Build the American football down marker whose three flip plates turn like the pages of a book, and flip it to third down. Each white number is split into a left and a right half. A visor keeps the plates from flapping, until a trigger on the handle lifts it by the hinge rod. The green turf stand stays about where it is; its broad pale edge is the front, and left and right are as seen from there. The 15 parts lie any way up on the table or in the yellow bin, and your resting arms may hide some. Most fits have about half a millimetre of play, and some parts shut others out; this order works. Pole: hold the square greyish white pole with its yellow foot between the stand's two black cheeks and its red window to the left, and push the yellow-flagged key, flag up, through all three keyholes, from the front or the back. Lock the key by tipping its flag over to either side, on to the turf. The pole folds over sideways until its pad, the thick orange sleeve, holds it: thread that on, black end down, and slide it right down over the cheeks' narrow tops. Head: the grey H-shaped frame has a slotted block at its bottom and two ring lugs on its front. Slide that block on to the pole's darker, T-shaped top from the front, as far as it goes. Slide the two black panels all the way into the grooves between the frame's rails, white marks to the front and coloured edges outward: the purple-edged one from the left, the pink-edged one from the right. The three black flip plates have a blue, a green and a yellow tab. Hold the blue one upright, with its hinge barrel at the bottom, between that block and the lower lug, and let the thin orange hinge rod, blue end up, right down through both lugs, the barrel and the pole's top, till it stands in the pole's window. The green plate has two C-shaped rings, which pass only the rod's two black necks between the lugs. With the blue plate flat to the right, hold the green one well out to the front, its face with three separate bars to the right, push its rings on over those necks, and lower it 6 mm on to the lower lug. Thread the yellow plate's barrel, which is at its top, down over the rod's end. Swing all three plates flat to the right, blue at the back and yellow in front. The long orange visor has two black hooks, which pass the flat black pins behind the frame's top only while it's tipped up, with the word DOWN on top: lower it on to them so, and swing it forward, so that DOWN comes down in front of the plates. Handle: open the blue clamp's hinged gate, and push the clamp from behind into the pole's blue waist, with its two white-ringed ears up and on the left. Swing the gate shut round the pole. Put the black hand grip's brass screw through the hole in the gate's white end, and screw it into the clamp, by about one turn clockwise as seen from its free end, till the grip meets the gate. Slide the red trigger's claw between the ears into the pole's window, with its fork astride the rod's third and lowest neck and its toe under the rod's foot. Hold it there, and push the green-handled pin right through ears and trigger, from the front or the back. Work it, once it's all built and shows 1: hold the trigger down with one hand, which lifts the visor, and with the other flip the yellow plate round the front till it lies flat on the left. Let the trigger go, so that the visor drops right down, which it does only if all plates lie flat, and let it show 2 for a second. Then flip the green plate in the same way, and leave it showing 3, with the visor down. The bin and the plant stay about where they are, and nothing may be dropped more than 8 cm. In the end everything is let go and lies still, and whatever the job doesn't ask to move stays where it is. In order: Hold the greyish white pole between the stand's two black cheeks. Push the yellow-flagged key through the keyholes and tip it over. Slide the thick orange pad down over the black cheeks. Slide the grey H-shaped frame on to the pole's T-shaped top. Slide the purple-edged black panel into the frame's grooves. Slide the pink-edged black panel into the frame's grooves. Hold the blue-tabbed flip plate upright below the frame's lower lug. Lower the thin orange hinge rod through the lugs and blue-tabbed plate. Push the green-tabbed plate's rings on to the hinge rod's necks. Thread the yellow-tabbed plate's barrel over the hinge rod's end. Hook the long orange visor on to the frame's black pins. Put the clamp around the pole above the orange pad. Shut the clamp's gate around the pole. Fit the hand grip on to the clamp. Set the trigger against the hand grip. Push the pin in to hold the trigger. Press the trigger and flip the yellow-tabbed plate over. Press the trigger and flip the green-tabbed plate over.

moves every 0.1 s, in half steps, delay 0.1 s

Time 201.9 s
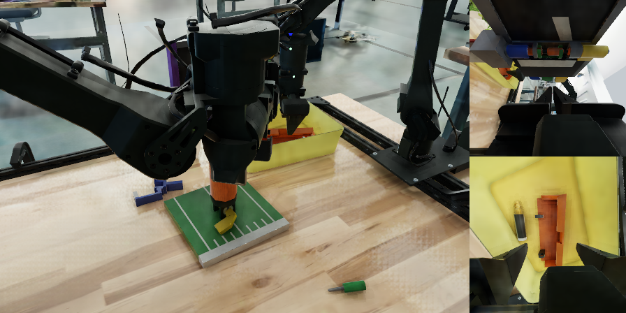C533 R532604432499600499496501600079 L511544368522502597500400502000

R496552499
R499532498
R500510500
hold
hold
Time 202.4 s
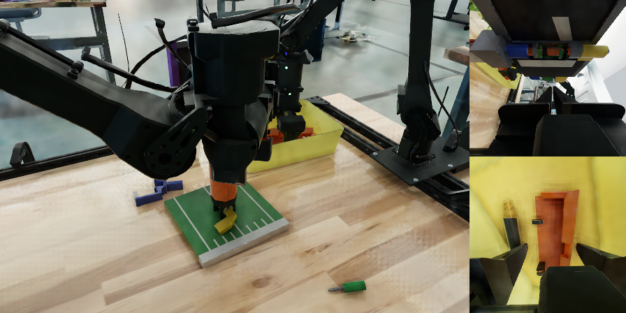C533 R532610432500600499495501600079 L511544368522502597500400502000

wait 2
R500504500
R500508500
R500510500
R500508500
R502510499
